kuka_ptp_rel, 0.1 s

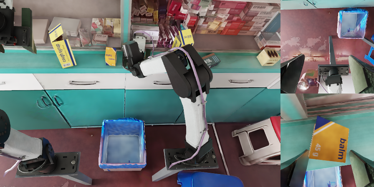R joints 31 124 72 16 33 21, 492 -69 930, 86 -12 -50, -13 -99 2, 78. L joints 10 85 111 -88 6 10, 271 309 1220, 48 -2 -88, -2 -100 1, 87. Camera -119 6 1611, 51 -11 -85, -5 -99 9

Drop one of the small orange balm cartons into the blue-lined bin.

R: PTP_REL {A1 0.01, A2 -0.23, A3 -0.32, A4 0.16, A5 -0.07, A6 -0.04}
R: GRIP(70.3)
